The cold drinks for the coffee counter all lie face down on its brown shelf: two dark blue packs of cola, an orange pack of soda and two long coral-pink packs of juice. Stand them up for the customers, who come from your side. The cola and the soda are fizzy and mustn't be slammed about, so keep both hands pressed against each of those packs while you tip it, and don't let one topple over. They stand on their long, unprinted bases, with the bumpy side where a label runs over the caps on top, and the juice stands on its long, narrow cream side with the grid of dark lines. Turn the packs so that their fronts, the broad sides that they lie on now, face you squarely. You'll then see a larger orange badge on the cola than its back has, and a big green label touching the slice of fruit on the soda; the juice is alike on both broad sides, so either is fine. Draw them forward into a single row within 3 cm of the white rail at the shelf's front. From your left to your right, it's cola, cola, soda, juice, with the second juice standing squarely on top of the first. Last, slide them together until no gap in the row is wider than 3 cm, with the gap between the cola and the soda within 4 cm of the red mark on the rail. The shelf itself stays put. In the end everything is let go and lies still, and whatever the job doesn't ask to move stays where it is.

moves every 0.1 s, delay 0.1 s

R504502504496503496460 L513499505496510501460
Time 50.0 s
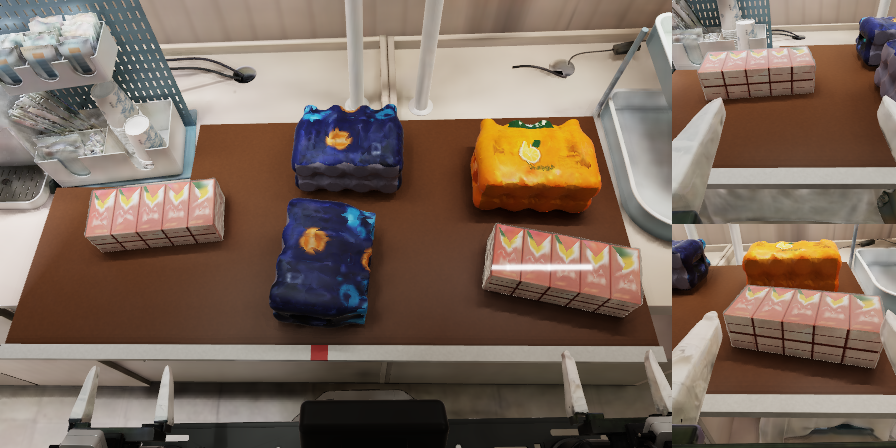C562 R587680293498499600600503502098 L422676289500498600600502500099

R508504507491507492460 L526498510492520502460
R513507512485509489460 L543498518488529504460
R518507515481511487460 L554499523486532506460
R517509517478507489460 L556504527485527507460
R522509517479508491464 L556508529485523507464
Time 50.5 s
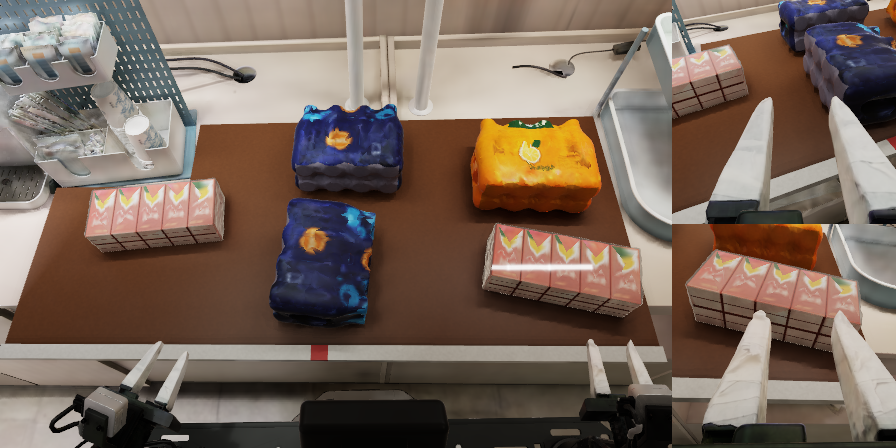C562 R592683298511520597598484493028 L438673296535511593593504464029

R516509517479500493480 L569509526487526508479
R516509517480498495500 L564512530487520509500
R525509516481501498500 L561511529490516507500
R519511517482495499500 L558510529493513506500
R520510517484493501500 L559511528494512505500
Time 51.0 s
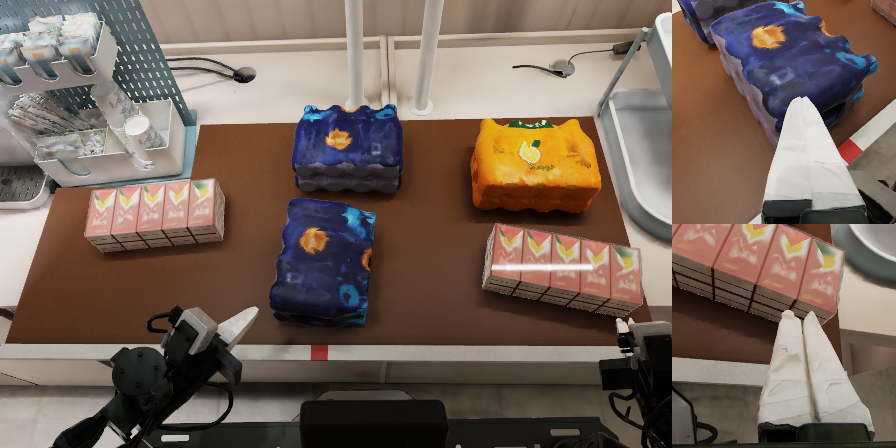C562 R600686306513549586596471503000 L467677311560532573576503436000

R519510517485492503500 L559512528495511505500
R520510517487491504500 L559513528496510504500
R518510517489488505500 L559513528497510503500
R519510517491488507500 L559515528498509502500
R520510518493488508500 L558516527499508502500
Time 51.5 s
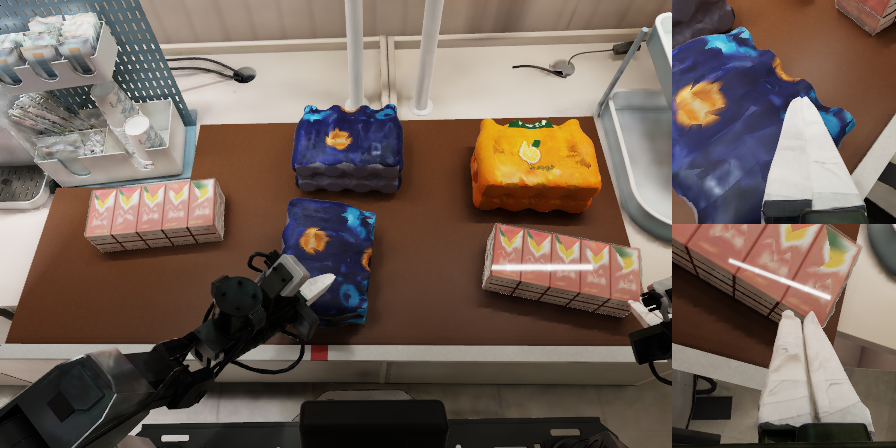C562 R608690315495567574593477528000 L494682325569541560565502424000

R520510518495488509500 L558517526499508502500
R519510518497487509500 L559517526499508502500
R520509519500487510500 L558518526499508502500
R520509519501487511500 L558518525499507501500
R521510519503489511500 L558518525499506501500
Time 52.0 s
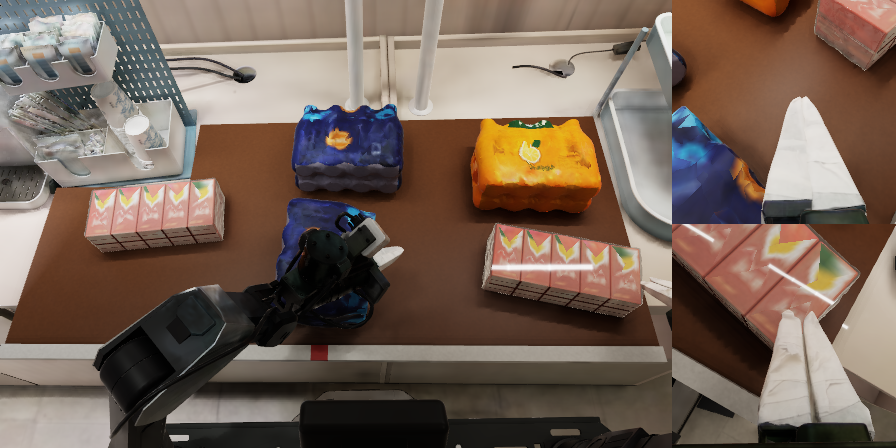C562 R617694324467567567585491551000 L522689339575544550555501417000

R520510519505489511500 L559518524499507501500
R520510518506490511500 L558517524499507501500
R519510518507492512500 L557516524499506501500
R516509514506495509500 L545512518499505501500
R512507510504497506500 L534508512500504501500
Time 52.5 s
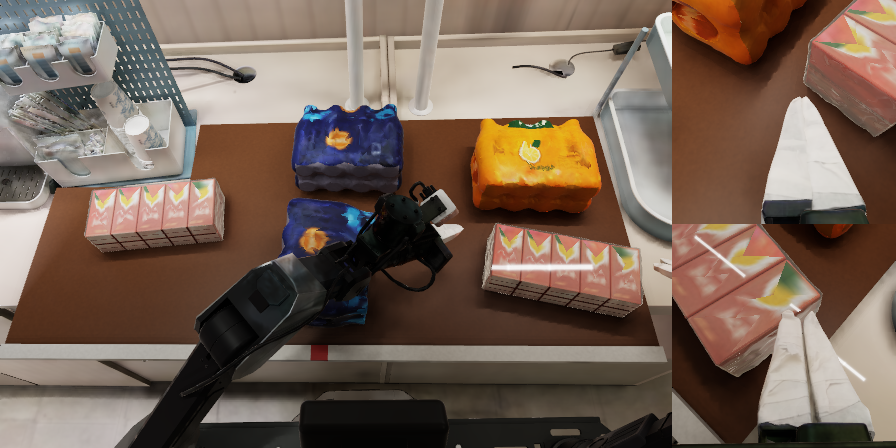C562 R625698333444551565575499566000 L548698352578546542548499412000

R506503505502499503500 L518503506
R502501502 L509499500
L503499497
L503499497
L502500497
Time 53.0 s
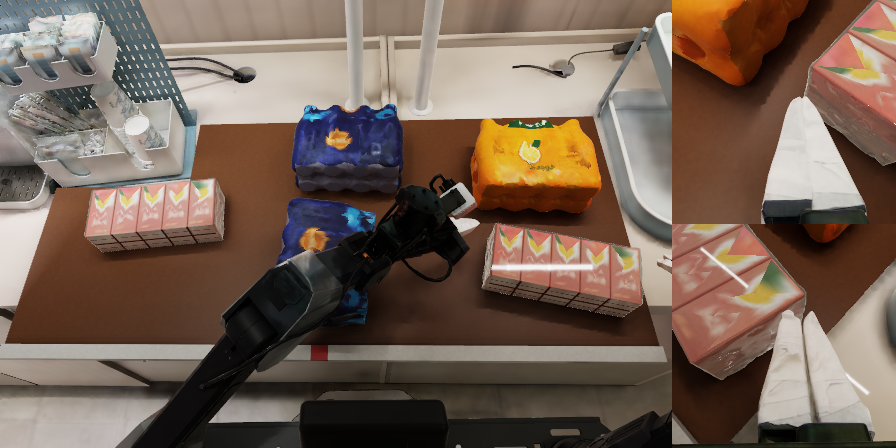C562 R627699335441547566574500567000 L554699355578547541546500411000

L502500497
L502500498
hold
hold
hold
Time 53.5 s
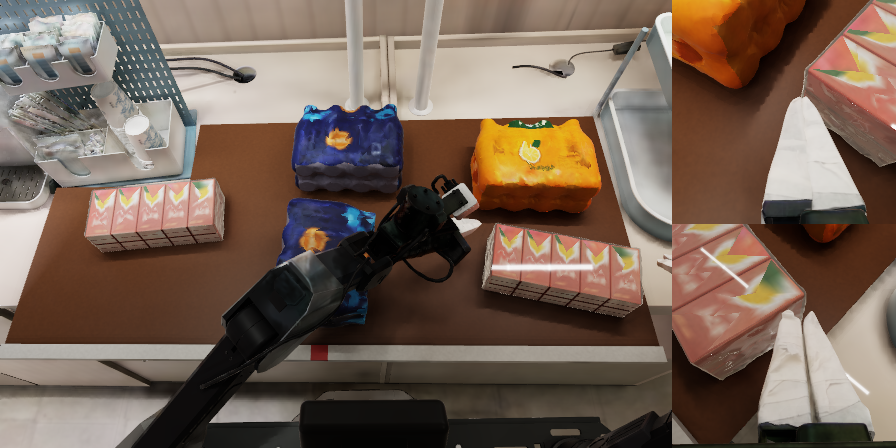C562 R627699335441547566574500567000 L554699355579547540545500411000

hold
R501511502 L502510500
R501521503 L504520501
R499531504499499500500 L507533502
R498536506499498501500 L509539502
R495530506500497501500 L511534501499501501500
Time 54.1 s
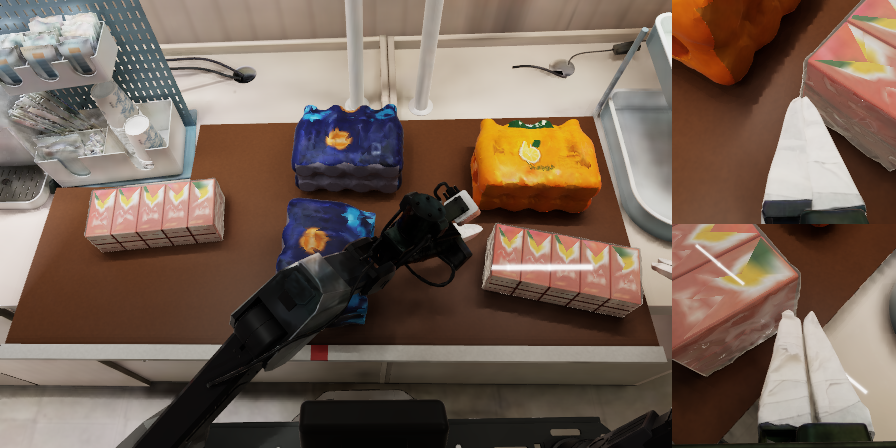C562 R628707337441547566575499567000 L557706355579546539545500410000

R490524505500496500500 L513523500500502500500
R485512503499496501500 L518508493500504499500
R481505502499495503500 L521498485500506498500
R481501501499495504500 L521492482501508497500
R481499500498496505500 L519490481501509497500
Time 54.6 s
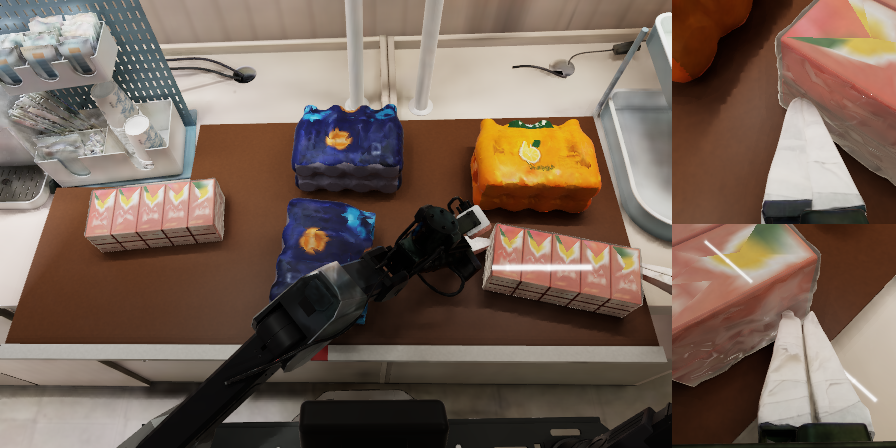C562 R624714338438546563571500570000 L563715353580548536541499409000

R475499504497495507500 L519486477502511496500
R469498507497493509500 L520484472502513495500
R466499515498490508500 L513485474501513496500
R463499519498489509500 L508484476502513496500
R460496523498489510500 L507476479504513494500
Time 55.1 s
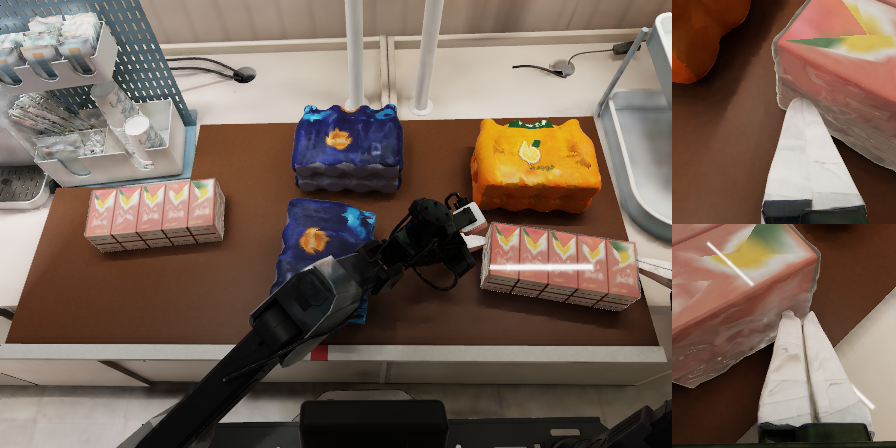C562 R623714343435545561568499573000 L560715354582549530534500406000

R460494524498489510500 L508468482506513491500
R461487519499490511500 L511457481508514489500
R463480514500491511500 L514446479509515487500
R469476503500494511500 L520440473509516486500
R474473496500496510500 L524436469510516485500
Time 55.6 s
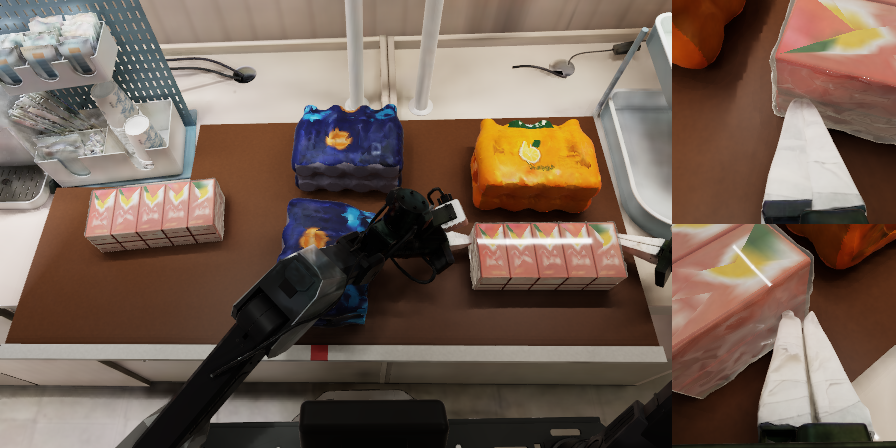C562 R617712352428540557562500579000 L554712353586547521523501403000

R477474488499497510500 L525438466510516485500
R478474485498498509500 L524441463509515485500
R478476481497499509500 L522445461508514486500
R478478478497498508500 L520450460508513487500
R479481474496499508500 L520456458507512488500
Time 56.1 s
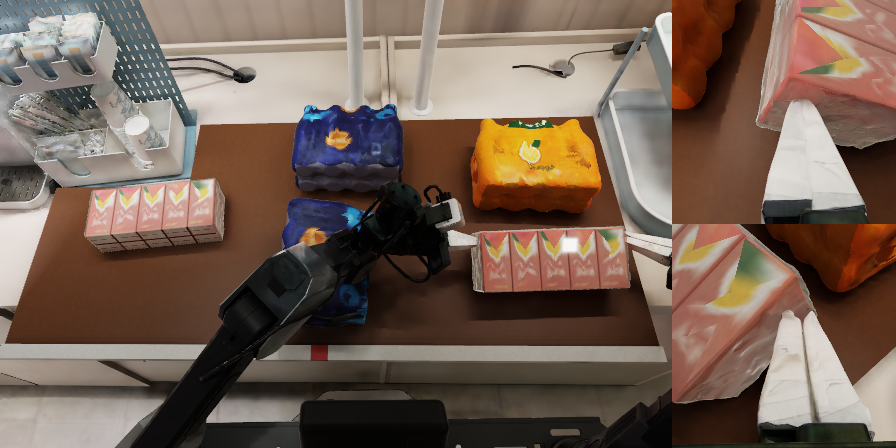C562 R617703347428535560563499577000 L554702347592538510510503401000

R479484473495499508500 L519461457506511489500
R480488471494499507500 L518467455505510491500
R480491470493499507500 L516472455504510492500
R481496470493499506500 L515479457503509494500
R482499470494499506500 L513486459502509495500
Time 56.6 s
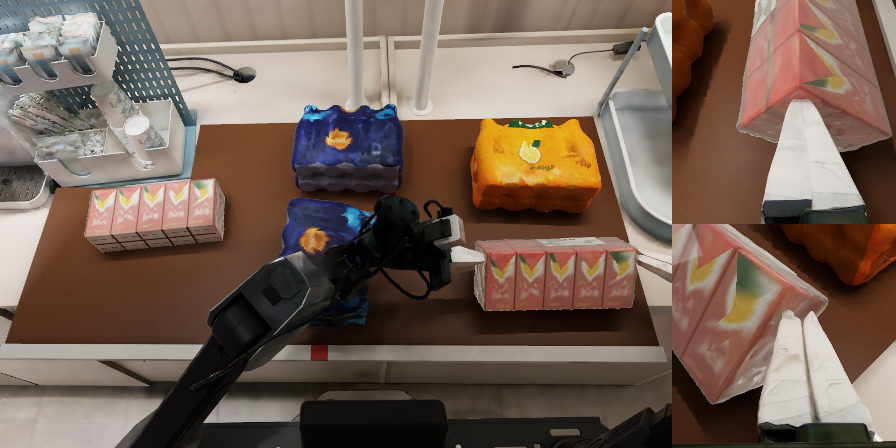C562 R617698336430533563567500574000 L555696336594533504503504400000

R484503472494499505500 L512494461501508497500
R485506473493499505500 L510502463499507499500
R486507476494498503500 L508506467499506500500
R487507479494498503500 L507507471499506501500
R493506488496499501500 L503513481497503503500
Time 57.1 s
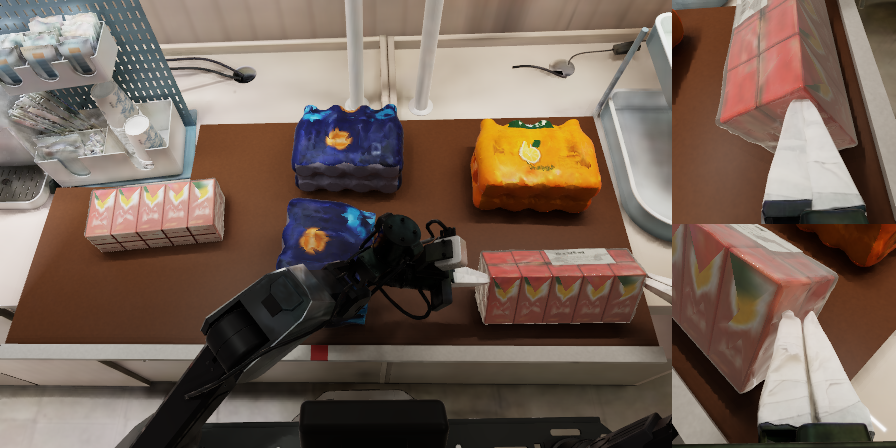C562 R617699327433533567571500571000 L555695326595531499497504400000

R500505496499499498500 L498518491496501505500
R507502499500501498500 L491515495497500504500
R513500500500504498500 L485510499498498503500
R514494499500505499500 L483498501
R513489498501504499500 L484486501
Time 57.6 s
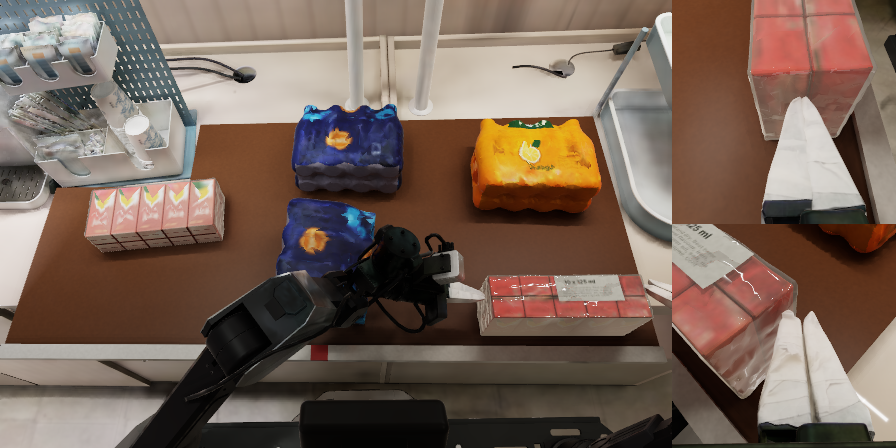C562 R620700325436535568573501569000 L552701322593536495495499400000

R509485498501503499500 L486481502
R507483498 L488483501500498499500
R504489498 L492491501
R502496499 L496498501
L498500502
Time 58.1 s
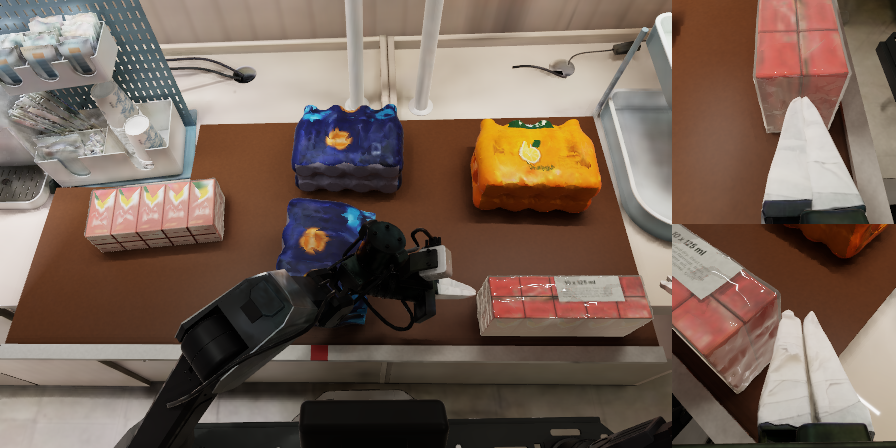C562 R623694324438535570575500566000 L547694321594535497496501400000

L498501503
L498501502
L498501503
L499500502
hold
hold
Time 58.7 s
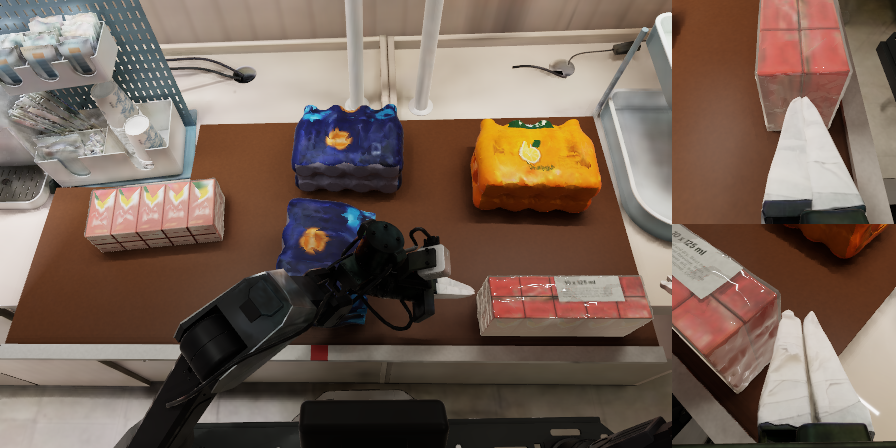C562 R623694324438535570575500566000 L547694322594535497497500400000

hold
R500493500495497498540 L487498503500499501500
R500486501491494495540 L474496506500497502500
R492481503488487489540 L456490511500493502500
R482481505485481485540 L445486512501492502500
R473483507486478482540 L439485513501490502500
R468486507488476479538 L438485513500489503500
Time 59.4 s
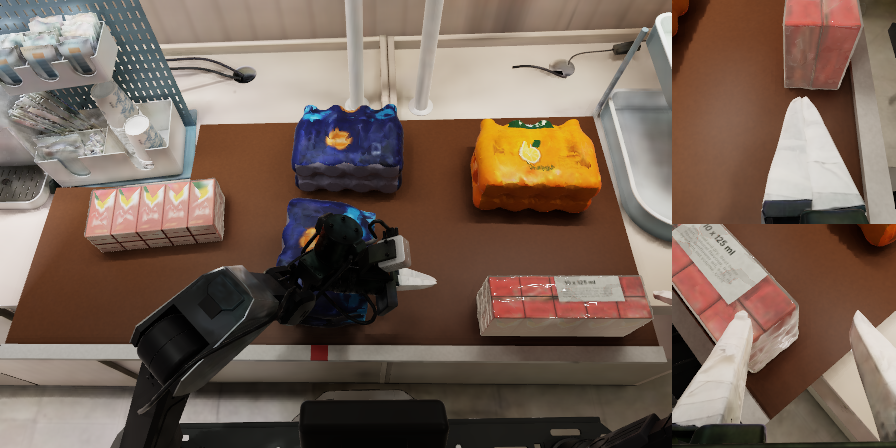C562 R619688324434558548561505579067 L529691326592539506507500400000

R466489506490475477522 L438486512500489503500
R465490506492475477508 L437486513500488503500
R466493504493478477500 L436489513499486502500
R467495502494480476500 L436492513499485502500
R469499498496483476500 L436498512499485502500
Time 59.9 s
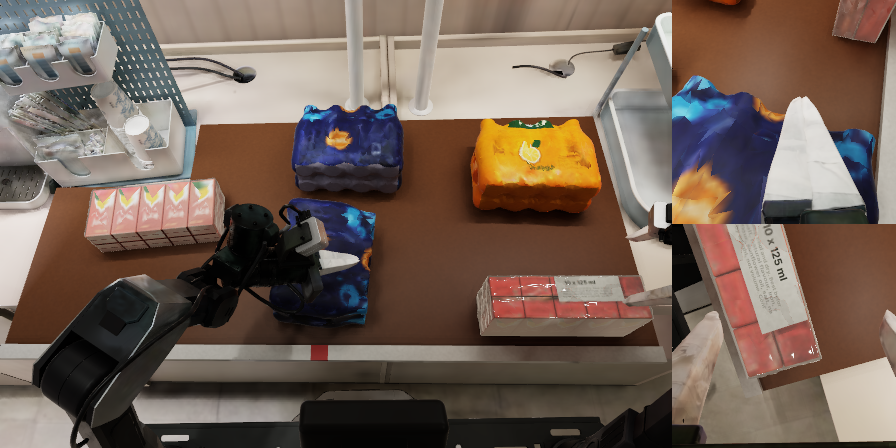C562 R603685325453588510527504596097 L498685333587543526528501404000

R470503496498485476500 L436502512499484502500
R470508491499487477500 L437508512498484502500
R470512488500488479500 L439512512498484502500
R476513487500491484500 L450513510498486501500
R481512488501494487500 L462512507499489501500
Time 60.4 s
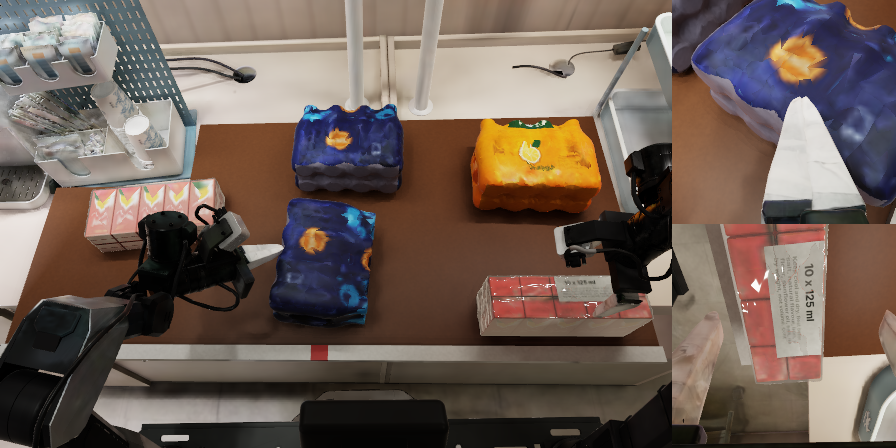C562 R590688321491600500507501600097 L468688340575546547553500415000

R490508494501497493500 L481506503500495501500
R495503498 L493503500
L499500500
L501500499
hold
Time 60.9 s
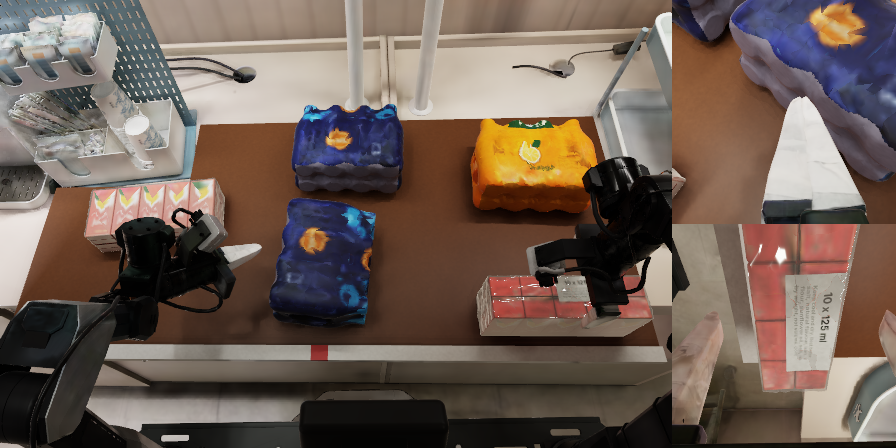C562 R587690319499600500502500600097 L460690341571547552559500419000

R499510500500499500500
R498518499
R499528498
R499533499
R500531498
R500527497
